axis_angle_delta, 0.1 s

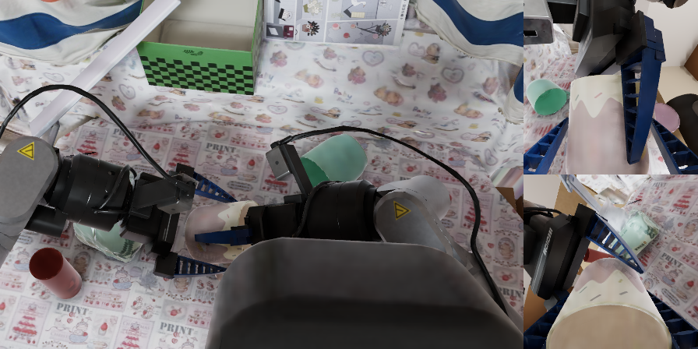R 333 88 182, 4 87 -49, 41 -46 -79, 84. L 334 84 184, -8 -90 -43, -100 7 2, 98. Camera 24 14 1040, 43 2 -90, 5 -100 0

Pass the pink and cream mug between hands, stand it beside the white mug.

right rotation: 0.79 -0.55 0.27 0.2; gripper: 4.4
left position: 0.0 0.1 0.0; rotation: 0.57 -0.53 0.63 0.2; gripper: 10.1
